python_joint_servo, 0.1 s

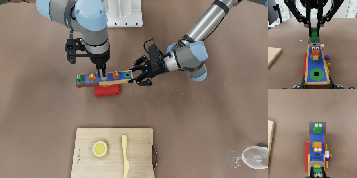R joints 37 -41 91 -103 113 -214, 495 -76 165, 0 -3 -100, -100 -8 0, 18. L joints -36 -131 -55 -192 -119 -10, 484 37 98, 6 -86 -51, -100 -7 -1, 49. Camera 848 10 803, -39 5 -92, 5 100 4
right.servo_j([0.649, -0.713, 1.581, -1.801, 1.979, -3.730])
right.gripper.move(0.018)
left.servo_j([-0.622, -2.287, -0.956, -3.348, -2.079, -0.178])
left.gripper.move(0.049)

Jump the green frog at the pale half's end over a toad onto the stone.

right.servo_j([0.644, -0.712, 1.577, -1.803, 1.975, -3.729])
right.gripper.move(0.000)
left.gripper.move(0.009)
